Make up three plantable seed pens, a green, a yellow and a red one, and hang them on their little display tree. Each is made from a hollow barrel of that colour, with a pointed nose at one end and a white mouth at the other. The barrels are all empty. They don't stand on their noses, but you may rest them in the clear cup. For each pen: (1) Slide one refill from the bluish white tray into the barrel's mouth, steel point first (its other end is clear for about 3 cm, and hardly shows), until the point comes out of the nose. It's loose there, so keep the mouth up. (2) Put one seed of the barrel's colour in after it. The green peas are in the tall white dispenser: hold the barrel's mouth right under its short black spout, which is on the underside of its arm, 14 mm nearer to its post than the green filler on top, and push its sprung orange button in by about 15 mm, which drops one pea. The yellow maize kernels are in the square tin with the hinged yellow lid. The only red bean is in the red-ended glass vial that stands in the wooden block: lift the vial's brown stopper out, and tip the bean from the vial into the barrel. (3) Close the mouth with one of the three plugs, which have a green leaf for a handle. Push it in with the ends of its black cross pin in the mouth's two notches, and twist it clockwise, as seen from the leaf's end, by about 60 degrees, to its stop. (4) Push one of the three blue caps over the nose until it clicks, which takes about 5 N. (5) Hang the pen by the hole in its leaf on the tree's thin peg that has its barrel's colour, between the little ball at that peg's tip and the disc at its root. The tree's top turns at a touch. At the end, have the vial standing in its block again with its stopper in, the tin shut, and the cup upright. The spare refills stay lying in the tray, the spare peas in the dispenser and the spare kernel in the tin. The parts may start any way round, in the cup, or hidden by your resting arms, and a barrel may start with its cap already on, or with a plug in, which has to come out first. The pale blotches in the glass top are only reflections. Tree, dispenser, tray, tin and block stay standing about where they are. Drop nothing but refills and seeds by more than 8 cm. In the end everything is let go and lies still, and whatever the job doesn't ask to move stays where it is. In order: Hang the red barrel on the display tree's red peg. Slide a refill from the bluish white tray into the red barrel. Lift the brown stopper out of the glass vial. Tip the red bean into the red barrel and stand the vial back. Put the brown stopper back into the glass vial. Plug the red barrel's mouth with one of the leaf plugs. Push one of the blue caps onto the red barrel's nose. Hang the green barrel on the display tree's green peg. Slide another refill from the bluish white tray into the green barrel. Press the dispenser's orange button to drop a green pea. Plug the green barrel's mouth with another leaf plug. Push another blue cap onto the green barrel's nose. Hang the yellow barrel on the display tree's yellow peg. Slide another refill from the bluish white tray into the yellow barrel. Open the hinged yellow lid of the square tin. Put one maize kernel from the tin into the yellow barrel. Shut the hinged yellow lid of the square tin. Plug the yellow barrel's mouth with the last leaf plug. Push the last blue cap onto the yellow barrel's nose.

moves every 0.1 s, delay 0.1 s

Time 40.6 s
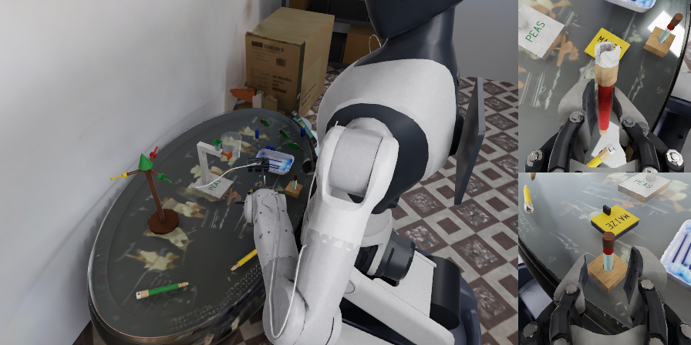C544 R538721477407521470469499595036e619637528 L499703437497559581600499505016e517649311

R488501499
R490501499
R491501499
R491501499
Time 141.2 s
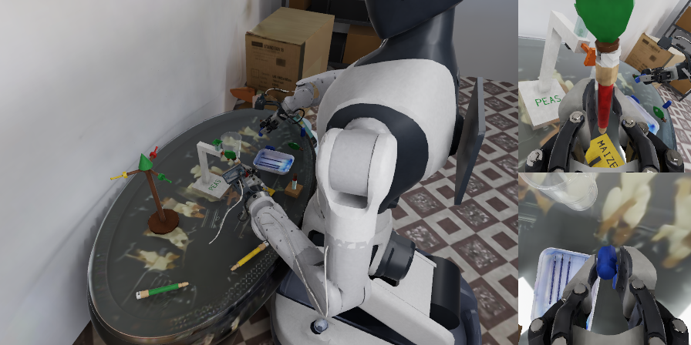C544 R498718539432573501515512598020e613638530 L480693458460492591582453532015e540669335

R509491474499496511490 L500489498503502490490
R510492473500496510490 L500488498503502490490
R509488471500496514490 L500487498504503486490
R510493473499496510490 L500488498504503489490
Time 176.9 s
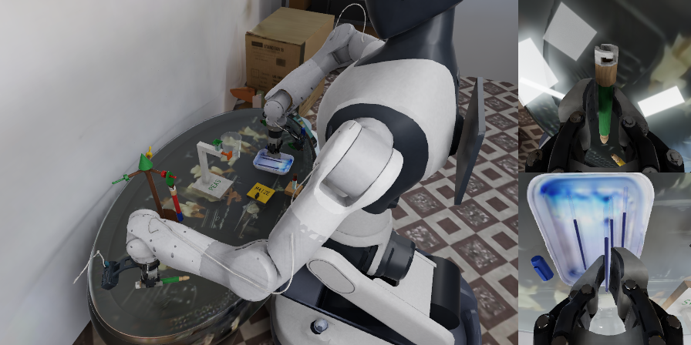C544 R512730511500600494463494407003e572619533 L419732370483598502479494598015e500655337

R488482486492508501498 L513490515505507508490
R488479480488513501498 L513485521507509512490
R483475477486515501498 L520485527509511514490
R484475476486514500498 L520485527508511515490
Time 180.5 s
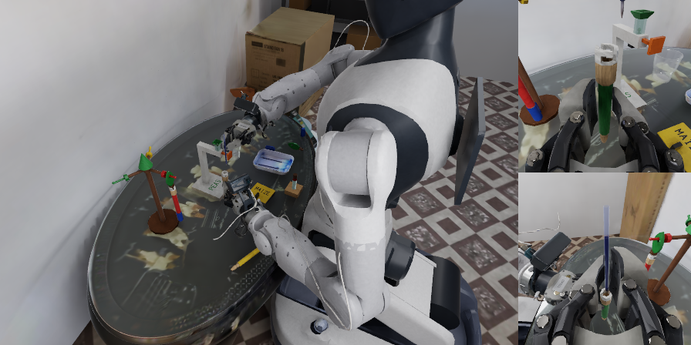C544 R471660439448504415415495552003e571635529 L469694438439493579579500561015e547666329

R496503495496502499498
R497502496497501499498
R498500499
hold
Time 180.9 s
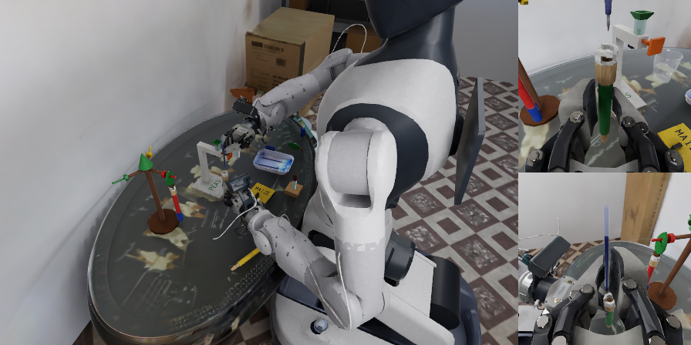C544 R470661437447501415415499553003e570638527 L469694438439493579579500561015e547666329

hold
hold
hold
hold
hold
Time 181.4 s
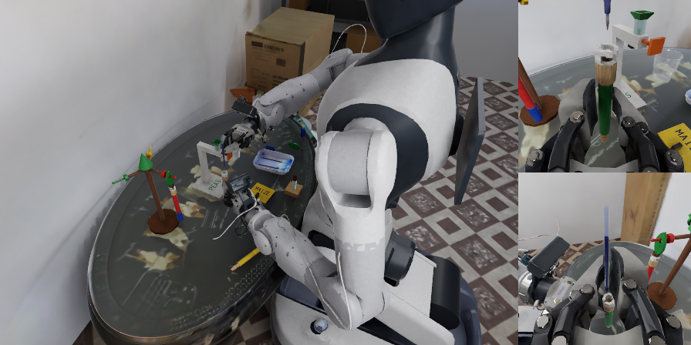C544 R470661438447501415415499553003e570638527 L469694438439493579579500561015e547666329

hold
hold
R499500500
R498500501
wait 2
R499506500
R499512499
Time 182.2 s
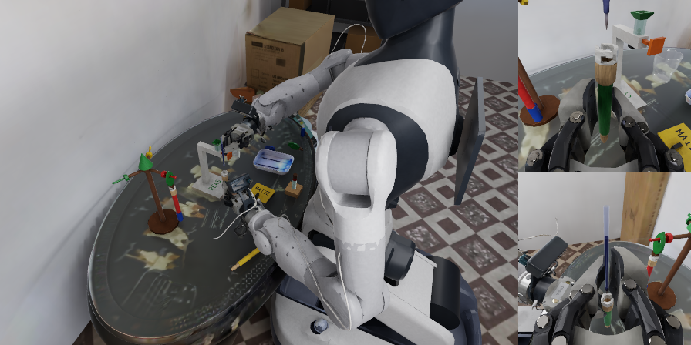C544 R469661438447500415415499553003e570638527 L469694438439493579579500561015e547666329

R500518499
R501519499
R500517499
R500515499
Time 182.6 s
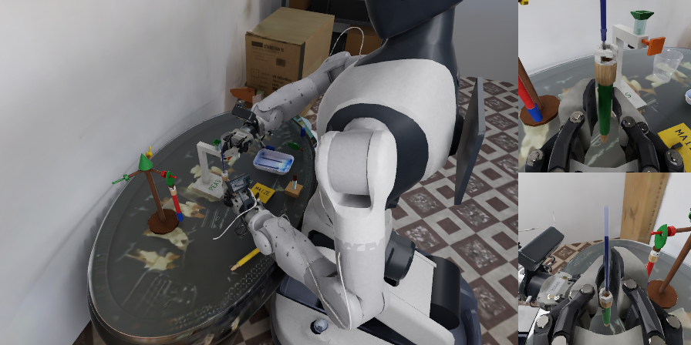C544 R469667438446500416416499554003e569640526 L469694438439493579579500561015e547666329

R501512499
R501508499
R501507499
R501508499
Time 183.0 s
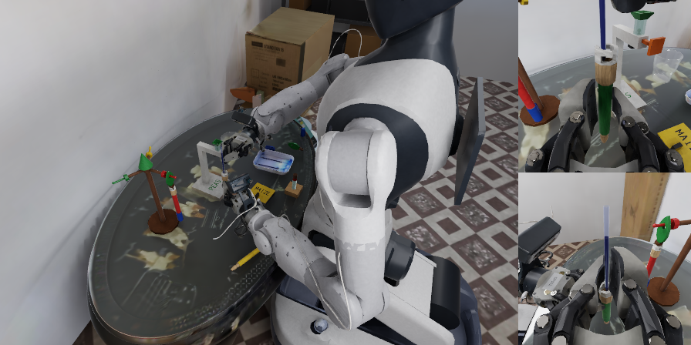C544 R469670438446500416416499554003e568641525 L469694438439493579579500561015e547666329

R501510499
R501509499
R501507499
R501505499500500500523
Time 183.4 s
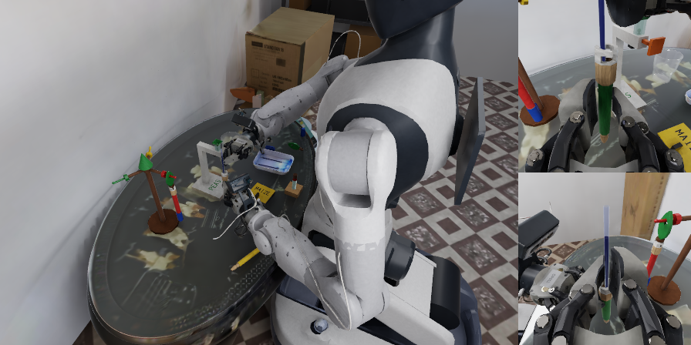C544 R469673438446500416416499554003e568642524 L469694438439493579579500561015e547666329

R501503499500500500523
R500502499500500499517
hold
hold
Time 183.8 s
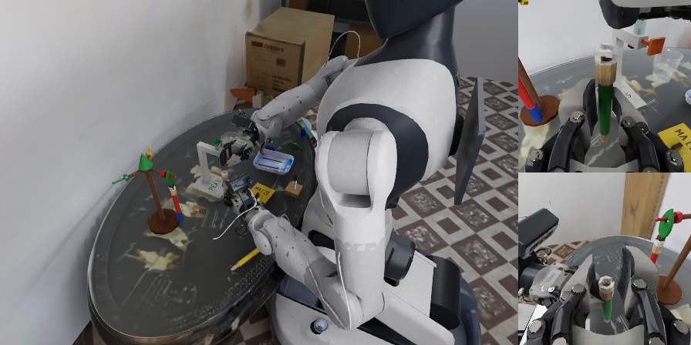C544 R469673437446500416416500554024e568643524 L469694438439493579579500561015e547666329

hold
hold
hold
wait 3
R509495511501501500476 L497505507500507498490
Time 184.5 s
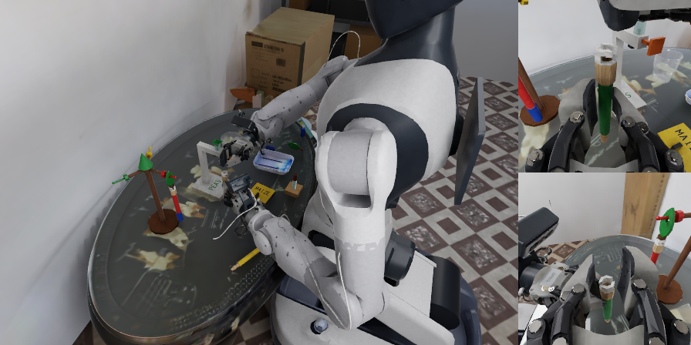C544 R469674437446500416416500554024e568642524 L469694438439493579579500561015e546666329

R518490522501503500476 L493510515500513496490
R517489523500503500487 L490510513499511497490
R516487509501509498500 L490511516499513496490
R516484499502515496500 L491514521500517494490
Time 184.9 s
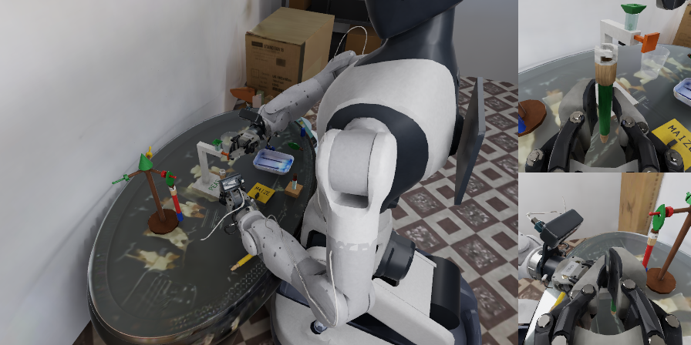C544 R474671444442503419419500558000e576640529 L467697443452496587588495548015e539666330

R521482492501516496500 L487514522499518494490
R520486492501517496500 L487514522499518493490
R519491495501517495500e525505501 L487515522499518493490
R518494496501517495500e520508499 L486515522499518494490
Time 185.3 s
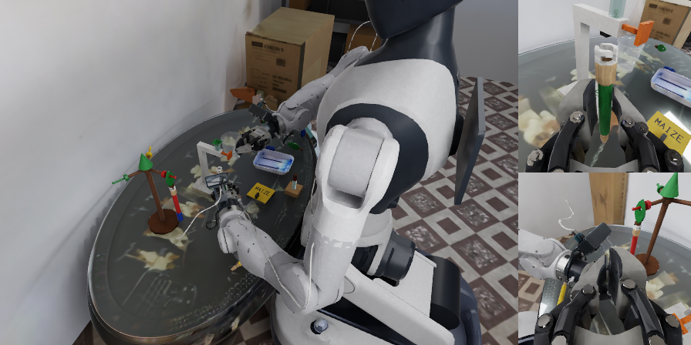C544 R479666444423510436436502577000e586638532 L464703452476500597596486523015e524667337

R514499500501516496500 L488515528499513495490
R512502500500515497500 L490516532499508497490
R509503501500511497500 L497513527499506498490
R510508501500512497500 L497507513499503499490
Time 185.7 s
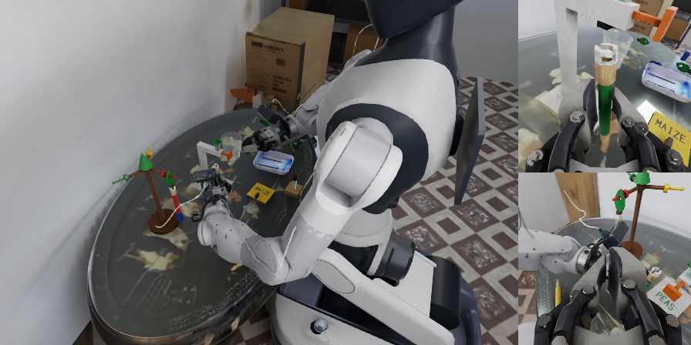C544 R484666445411515456456503590000e591641531 L460709463494502600598480507015e511666351

R508511506501516497500 L498502503
R510519506501517495500
R508520508501517496500 L502501501
R506526511501518496500e502529481
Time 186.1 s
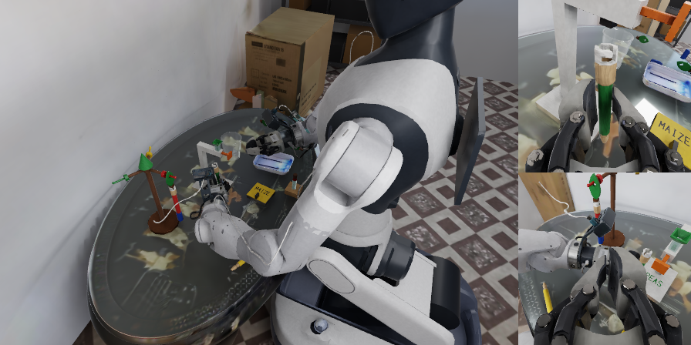C544 R486672450404520479479502598000e590647528 L459710465495502600598479505015e509665355

R505530513501518496500e509536475
R503533516500517496500
R501530516500514497500
R501527515499513497500
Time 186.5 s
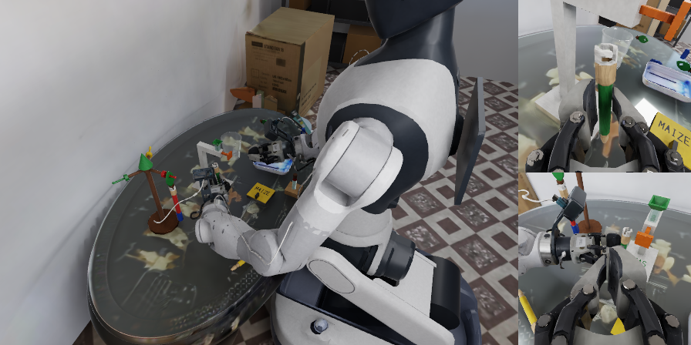C544 R487682455403523502502500600000e594659518 L459710465495502600598479505015e509665355

R502517510499508498500e520521475 Le495498497
R498512509499505499500 Le495497497
R494509510500505500500
R493508509500504500500
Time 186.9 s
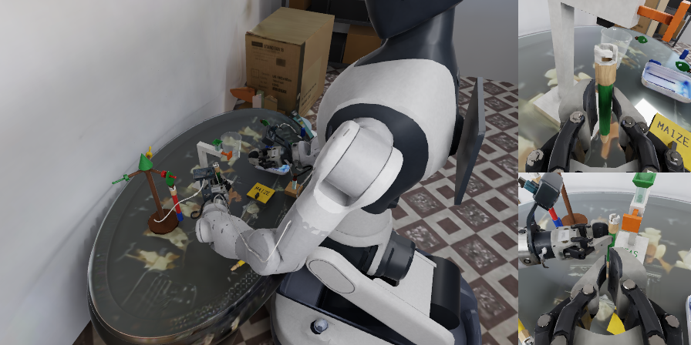C544 R486689459404525512513500599000e600667510 L460710465496502600598479505015e508665355

R495506507500503500500e509510484 L498500499
R495504507501503499500e512511482 L498500499
R497506507500503499500
R497505506500503500500
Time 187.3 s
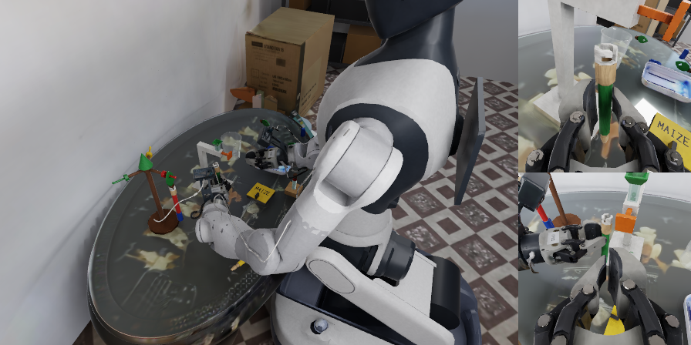C544 R484691461405526516516499599000e602670505 L460710465496502600598479505015e508665355

R497505506
R497503505500502500500e510509483
R498502504e511508484
R501504503
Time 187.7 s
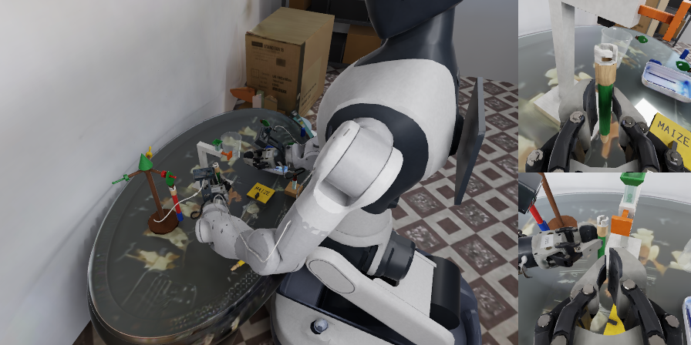C544 R482692463405525518518499598000e604672502 L460710465495502600598479505015e508665355

R501502502
hold
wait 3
R494500504 L500500509
R488500507 L499501518
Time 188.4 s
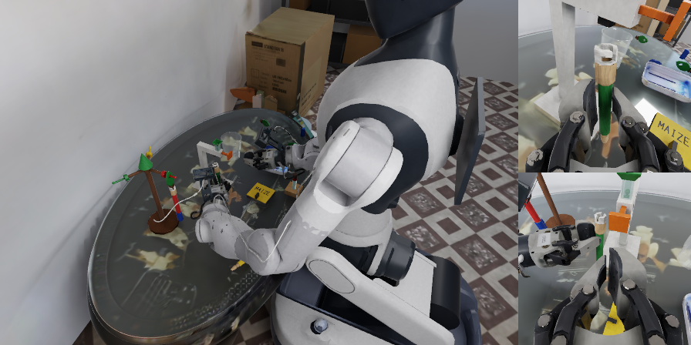C544 R482693463405526519519499598000e605673499 L459710465495502600598479505015e508664355

R484500509e498507487 L500499523
R483500509e499508484 L500500521
R486503510 L500500518
R488502509 L501500515
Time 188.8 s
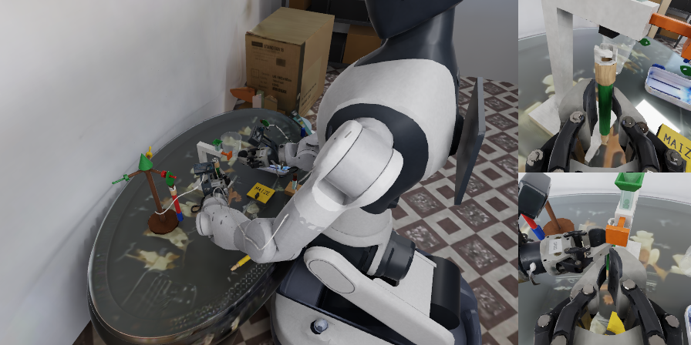C544 R476693466405526519519499598000e604675496 L459711473495502600598479505015e506664362

R491500506 L501499511
R492499505e500505489 L501500506
R492499504e501505487 L501500503
R494502505 L502500501
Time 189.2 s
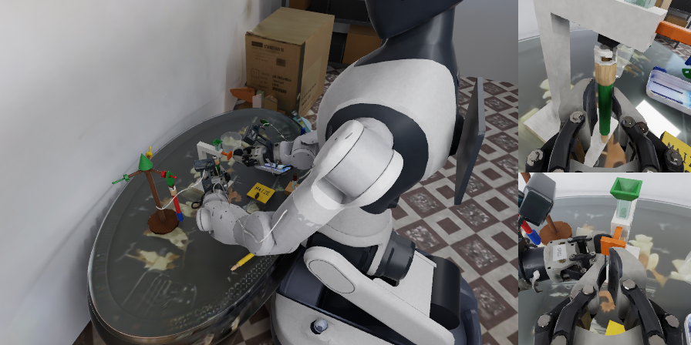C544 R472693468405525519519499598000e602676494 L458710476495502600598479505015e506663366

R496502504 L502500501
R496500503 L502500501
R494498504
R494499504 L502500501
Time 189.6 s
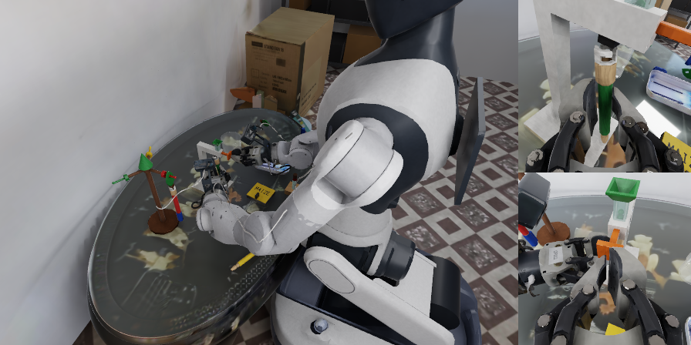C544 R471693469405526519519499598000e602677492 L458710476495502600598479505015e506663366

R496499503e499502494 L502500501
R498499501e501502494
hold
hold
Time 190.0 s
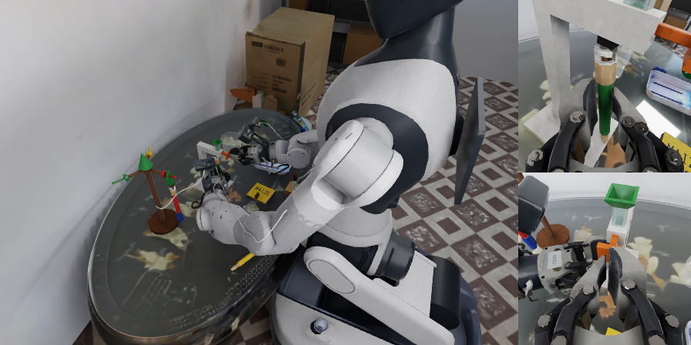C544 R469693469405526519519499598000e601677491 L459710476495502600598479505014e506663366

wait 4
L501500501
R499500501
R497500502
R496500503
R495499503
R495499502
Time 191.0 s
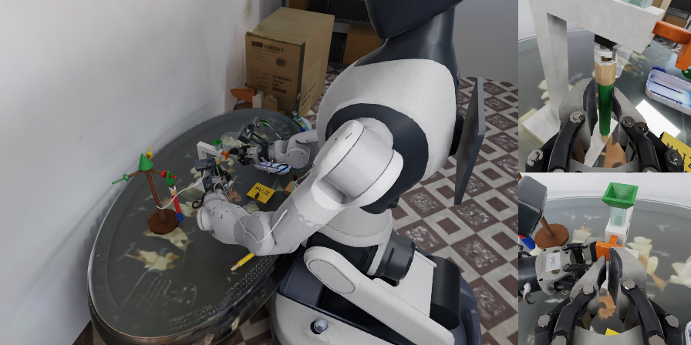C544 R468694470405526519520499598000e601678491 L459710476495502600598479505014e506663366

R495498502
R497498501
R498498501
R499498500
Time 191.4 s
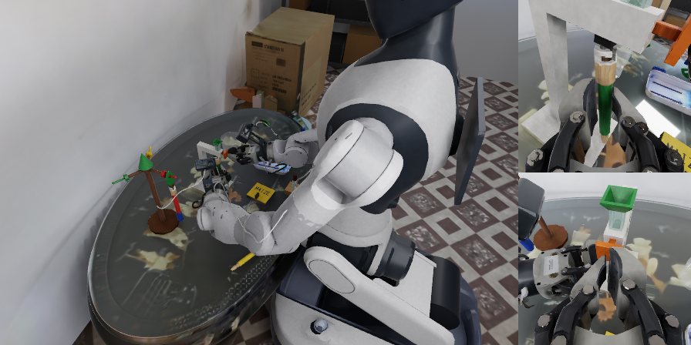C544 R468694471405526519520499598000e600678491 L459710476495502600598479505014e506663366

R499498500e501501496
hold
hold
hold
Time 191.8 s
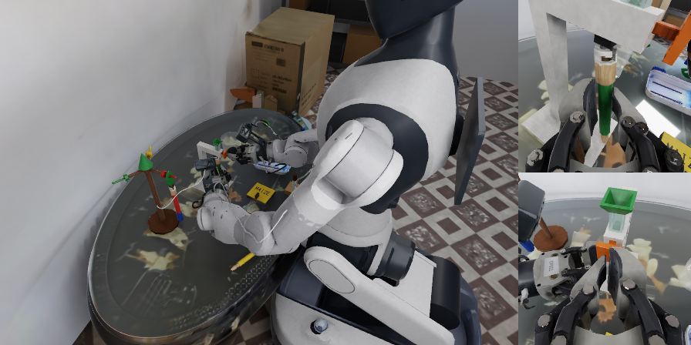C544 R467693471405526519520499598000e600678490 L459710476495502600598479505014e506663366

hold
R514501496499500499530
R528502492499500498530
R531503490499500497523
